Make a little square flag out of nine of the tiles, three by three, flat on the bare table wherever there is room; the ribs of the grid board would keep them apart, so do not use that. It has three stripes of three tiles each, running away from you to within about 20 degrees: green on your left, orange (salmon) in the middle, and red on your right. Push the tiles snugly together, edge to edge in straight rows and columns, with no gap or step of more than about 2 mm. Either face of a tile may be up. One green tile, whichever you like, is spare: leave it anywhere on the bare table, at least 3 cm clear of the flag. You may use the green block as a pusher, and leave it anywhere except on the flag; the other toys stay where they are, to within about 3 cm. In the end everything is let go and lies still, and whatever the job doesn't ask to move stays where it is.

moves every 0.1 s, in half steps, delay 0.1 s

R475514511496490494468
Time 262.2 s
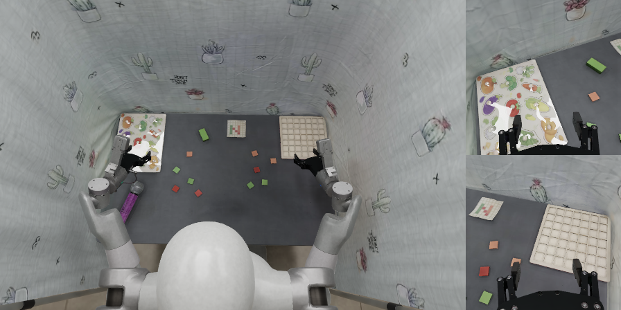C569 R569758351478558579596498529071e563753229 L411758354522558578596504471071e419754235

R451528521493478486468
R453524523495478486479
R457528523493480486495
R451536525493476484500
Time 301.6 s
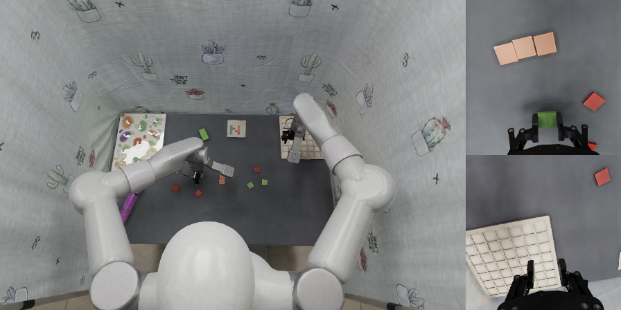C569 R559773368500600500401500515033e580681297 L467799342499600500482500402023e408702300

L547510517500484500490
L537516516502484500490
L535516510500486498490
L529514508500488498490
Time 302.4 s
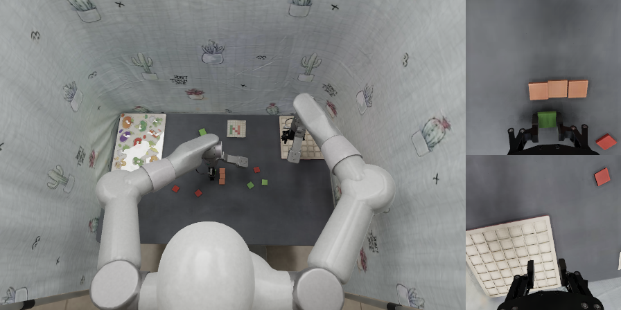C569 R559773368500600500401500515033e580681297 L479804346499600500499500400023e421708302

L502510500
L508504502
L512500501
L514500499
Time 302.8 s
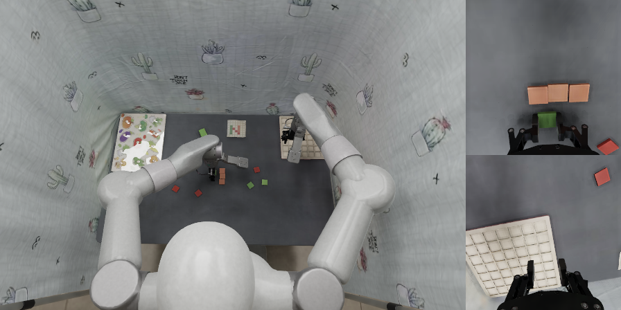C569 R559773368500600500401500515033e580681297 L479805346500600500499500400023e422709302

L510500499
L506500502
L504500502
hold
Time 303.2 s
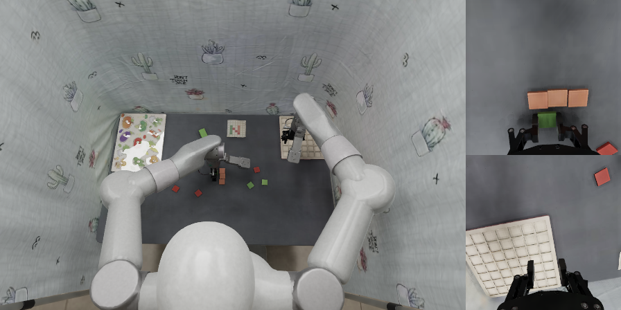C569 R559773368500600500401500515033e580681297 L481805346499600500499500400023e424709302

hold
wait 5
L500500500500500500514
L500500500500500500508
hold
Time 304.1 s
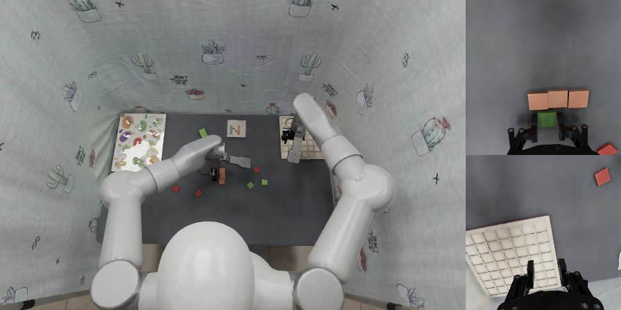C569 R559773368500600500401500515033e580681297 L481805346500600500498500400028e424709302

hold
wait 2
L500486500
L500474500
L470470504500510500500
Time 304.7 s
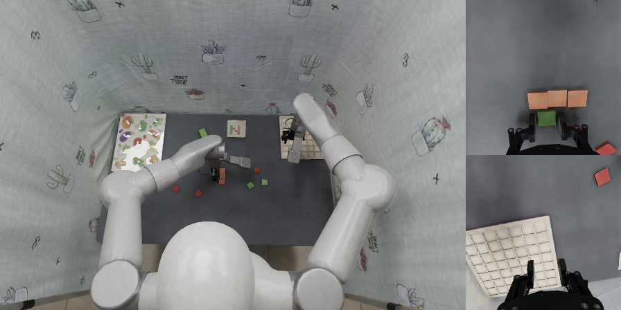C569 R559773368500600500401500515033e580681297 L481804346499600500498500400031e423708302

L440476505500518500500
L420480509500520502500
L452488505500512500500
L454494505500514500500
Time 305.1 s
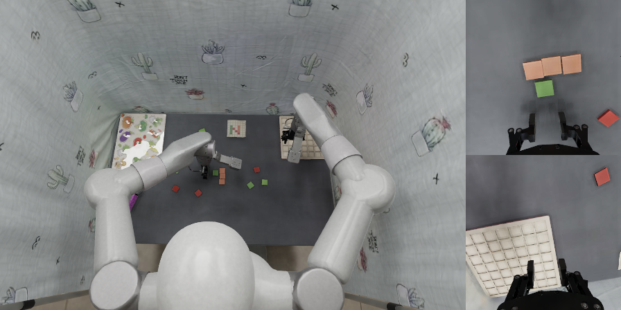C569 R559773368500600500401500515033e580681297 L471799347500600500487500401031e414703302

L440496501500522500500
L428496506500520502500
L430500504500522502500
L428504504500526500500
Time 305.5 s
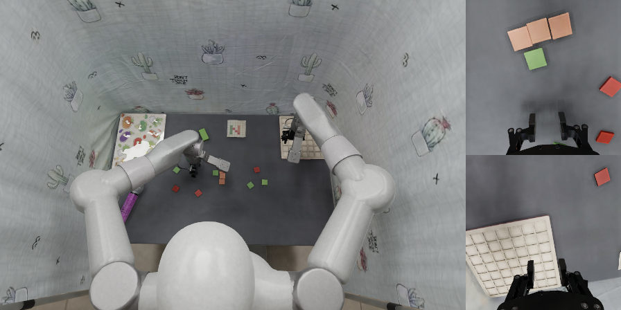C569 R559773368500600500401500515033e580681297 L460799348500600500473500404031e407700300

L438504502498518500500
L448506501498516502500
L454508503500518502500
L452508503500516502500
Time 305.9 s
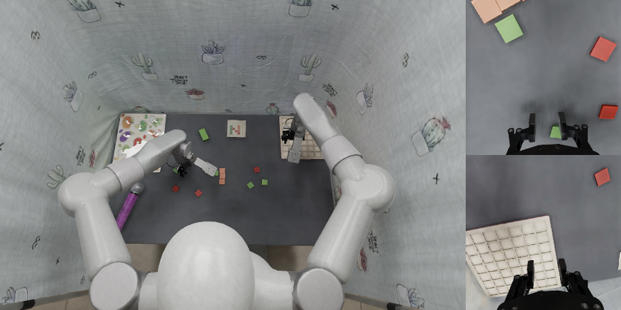C569 R559773368500600500401500515033e580681297 L450800349500600500458500409031e401698298

L462506502500512500500
L470506504500512500500
L474506504500512500500e496486500
L478506501500508502500e498486502
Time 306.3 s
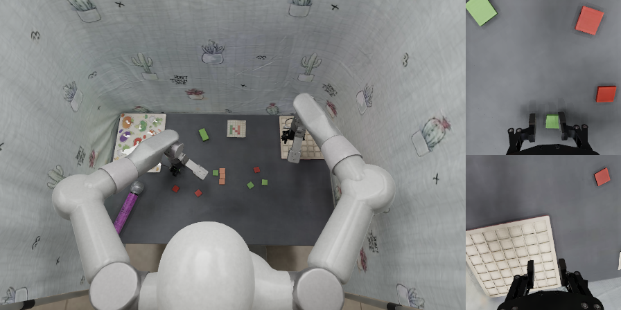C569 R559773368500600500401500515033e580681297 L443801349501600500449500414031e398697296

L480504501500506502500
L486504501500508500500
L484504501500506500500
L484504501500506502500
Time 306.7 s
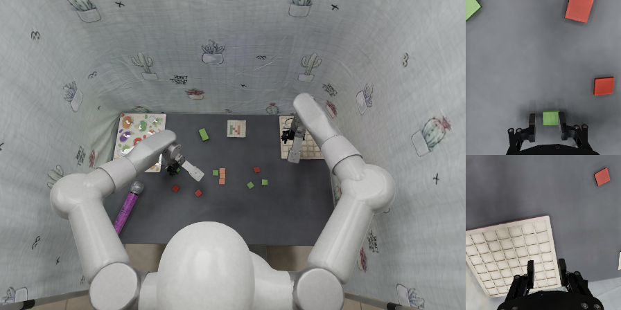C569 R559773368500600500401500515033e580681297 L441802349500600500444500417031e398696297

L484504501500506502500
L490502501
L492500500
L496500500
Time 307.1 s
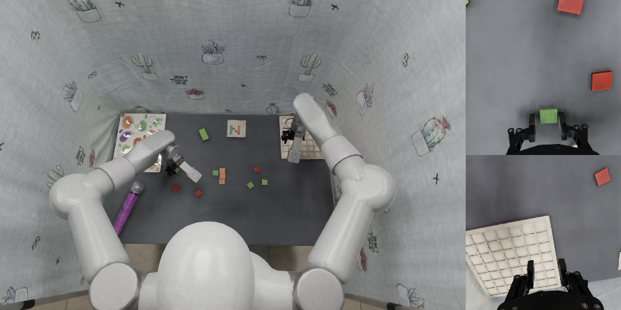C569 R559773368500600500401500515033e580681297 L439803350500600500441500419031e398696296

L496500500
L496500500
L496500500
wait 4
L498506500500500500508
L498510498500500500508
L500514496500500500506
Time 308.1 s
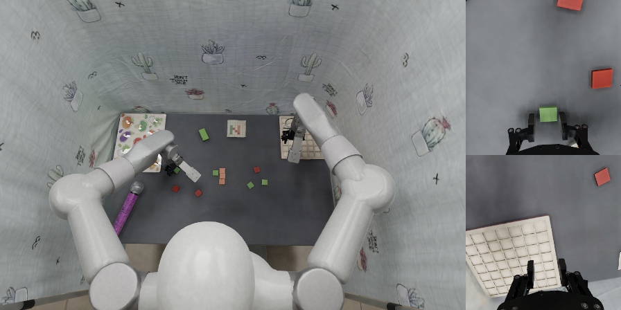C569 R559773368500600500401500515033e580681297 L438803350500600501442500419035e398696296

L500514496
L500512496
L502508498
L504504498
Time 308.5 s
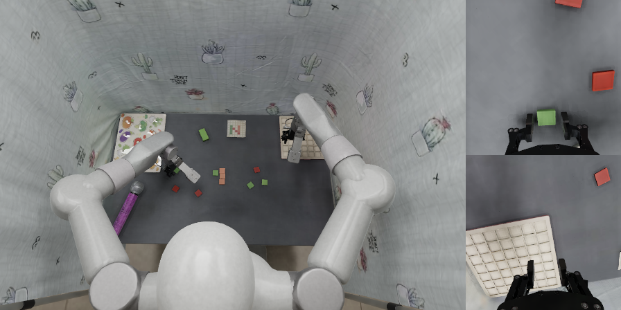C569 R559773368500600500401500515033e580681297 L437805350500600501442500419038e398697296

L504502498
L504502498
L504502498
L504502498
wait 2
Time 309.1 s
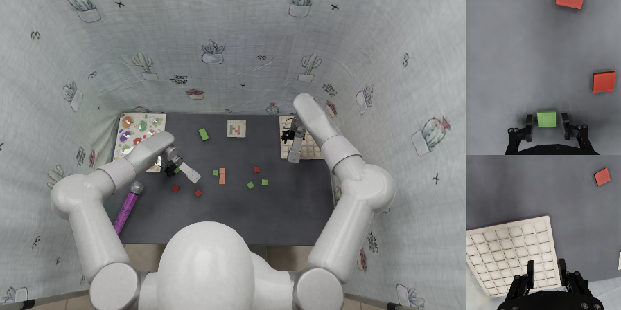C569 R559773368500600500401500515033e580681297 L438806350500600501442500419038e398697296

hold
L502500498500500500476
L502500498500500500476
L502500500500500500484
L500500500500500500493
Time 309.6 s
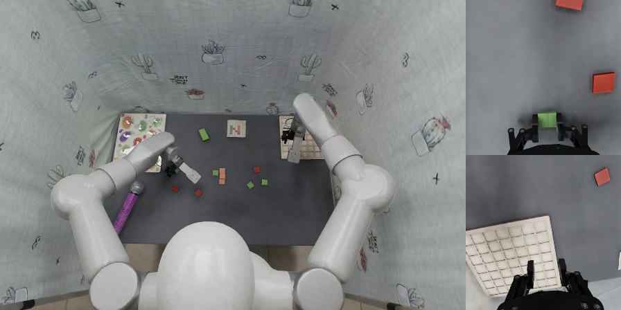C569 R559773368500600500401500515033e580681297 L438806349500600501442500419023e398697296

L500500500500500500493
L498500500500500500492
L498486500
L498474500
L528470506500490500490
L559474511500480500490
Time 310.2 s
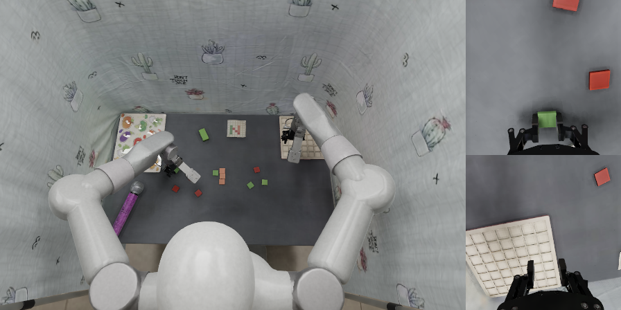C569 R559773368500600500401500515033e580681297 L438803349499600500443500418023e398696296

L577476514500480498490
L545484509500488498490
L543492510500488500490
L557494511500478500490
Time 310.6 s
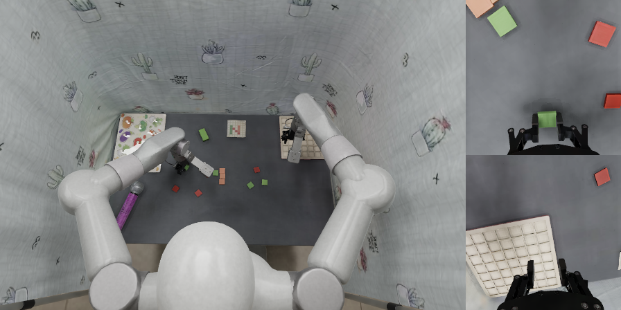C569 R559773368500600500401500515033e580681297 L449800351499600500453500411023e404697299

L571494508500480498490
L565500508500480500490
L569502512500474500490
L558502507500480498490
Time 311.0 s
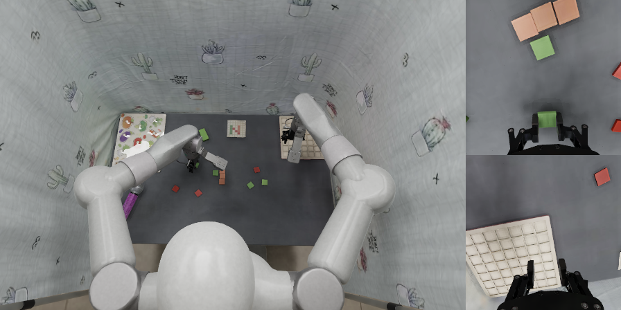C569 R559773368500600500401500515033e580681297 L462799354499600501469500405023e412699302

L556506507500480498490
L555510509500476500490
L550508505500482498490
L538510506500480498490
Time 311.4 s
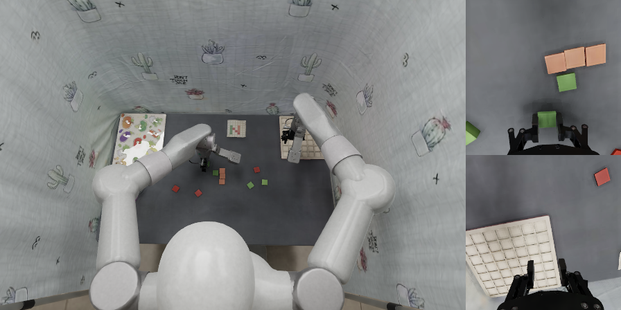C569 R559773368500600500401500515033e580681297 L473801355499600501484500401023e422702304

L530512506498478500490
L532512502498482500490
L520506501500488498490
L510510501
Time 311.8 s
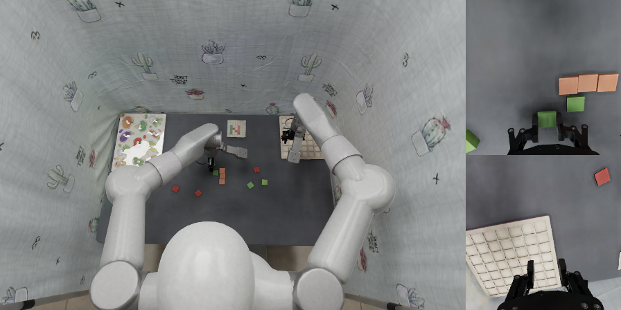C569 R559773368500600500401500515033e580681297 L478803356499600500497500400023e429705304

L502514500
L502514500
L502508500
L506504500
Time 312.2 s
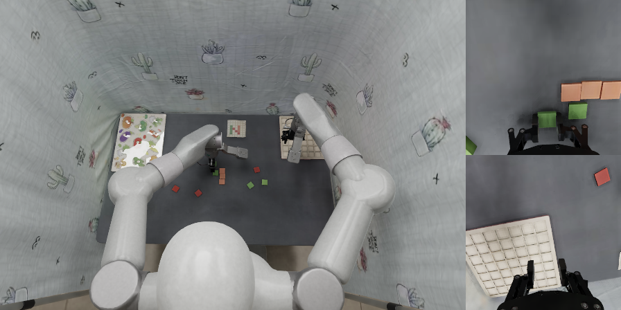C569 R559773368500600500401500515033e580681297 L479805356500600500499500400023e430707303

L512500499
L514500499
L512500501
L506500500
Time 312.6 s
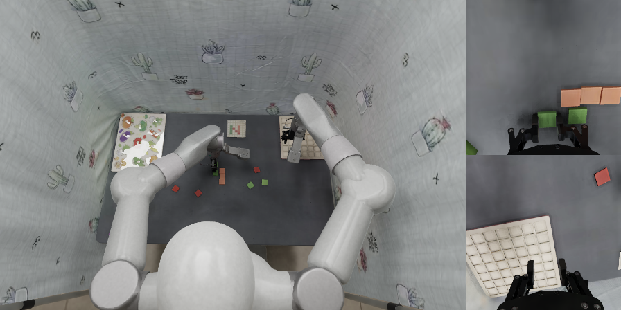C569 R559773368500600500401500515033e580681297 L481806356500600500498500400023e432707303

hold
hold
hold
hold
L500498500500500500514
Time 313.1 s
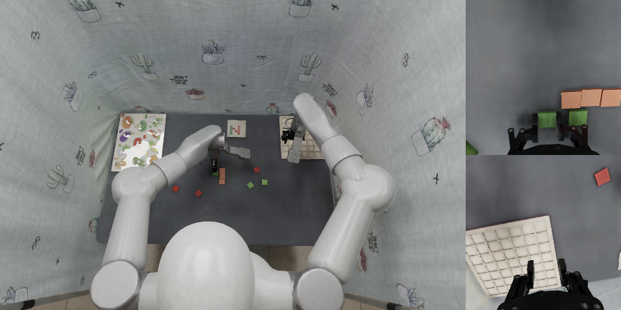C569 R559773368500600500401500515033e580681297 L481806356500600500498500400023e432708303

L500498500500500500508
hold
hold
hold
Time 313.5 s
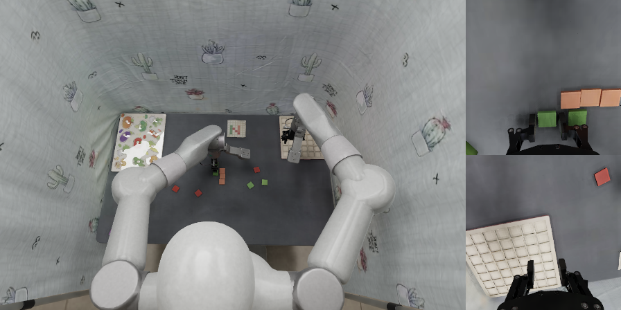C569 R559773368500600500401500515033e580681297 L481805356500600500498500400031e432707303

hold
L500488500
L500474500
L477472485500508500500
L452478471500516500500
L436484464500520502500
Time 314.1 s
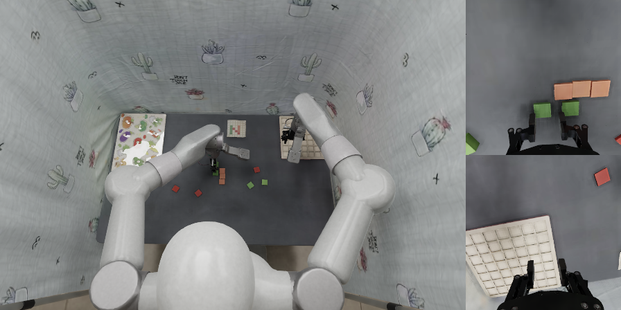C569 R559773368500600500401500515033e580681297 L479801354500600500495500400031e427705304

L461492476500512500500
L462496474500512500500
L450496465500518500500
L438496464500520502500
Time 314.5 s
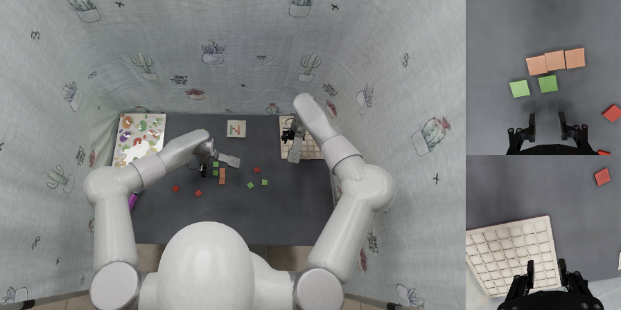C569 R559773368500600500401500515033e580681297 L470799347500600500483500401031e414701302

L438498464500520502500
L440502461500520500500
L442504463500518500500
L442506461500520500500
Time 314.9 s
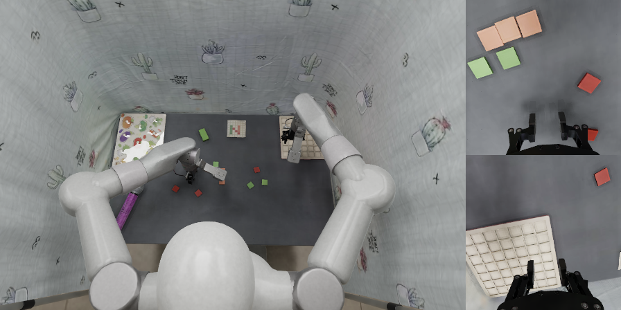C569 R559773368500600500401500515033e580681297 L457799340500600500469500405031e401698298

L444508463500520500500
L448510467500516500500
L469508480500510500500
L475508483500510500500
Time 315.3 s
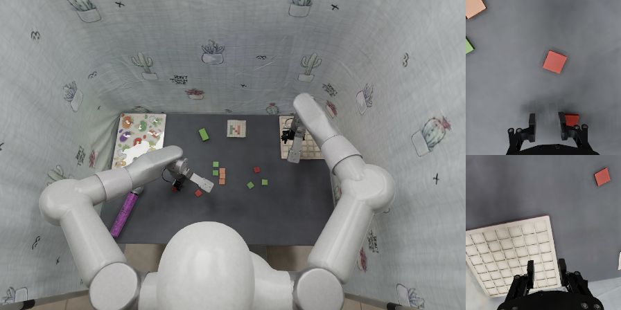C569 R559773368500600500401500515033e580681297 L447800333500600500458500409031e392695293

L477508485500512500500
L475510483500508502500
L481508487500506500500
L485506489500506500500
